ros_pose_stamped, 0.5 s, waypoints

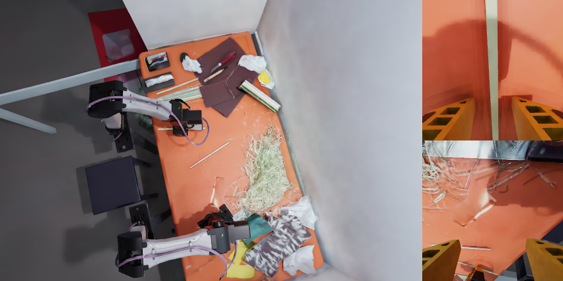R 318 -246 125, 0 20 -98, -94 -33 -6, 67. L 281 161 5, 1 0 -100, -25 -97 0, 39. Camera 340 -128 1067, 5 18 -98, 96 -27 0
right_pose: {position: {x: 0.3183, y: -0.2464, z: 0.1255}, orientation: {x: -0.813, y: 0.573, z: 0.060, w: 0.082}}
right_gripper: {position: 0.0670}
left_pose: {position: {x: 0.2810, y: 0.1613, z: 0.0052}, orientation: {x: -0.992, y: 0.125, z: -0.004, w: 0.000}}
left_gripper: {position: 0.0386}

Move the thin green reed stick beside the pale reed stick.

right_pose: {position: {x: 0.3178, y: -0.2464, z: 0.1250}, orientation: {x: -0.813, y: 0.574, z: 0.060, w: 0.081}}
right_gripper: {position: 0.0682}
left_pose: {position: {x: 0.2757, y: 0.1651, z: 0.0040}, orientation: {x: -0.992, y: 0.124, z: 0.004, w: 0.004}}
left_gripper: {position: 0.0000}
